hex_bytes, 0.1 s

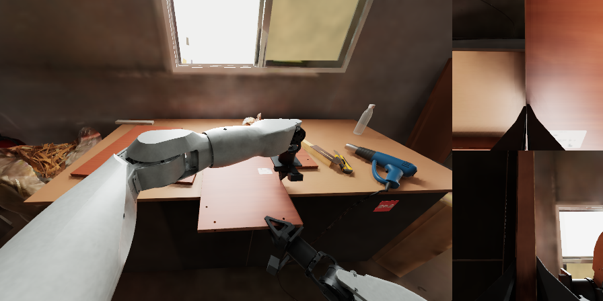R 141 469 290, -62 1 78, 0 -100 1, 18. L 234 448 474, 1 100 0, -100 1 -6, 1. Base. Camera 477, 0 55 83, 100 -1 0

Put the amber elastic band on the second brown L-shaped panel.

800800800800800800FFF7FE7F87D4800800800FFF800800800
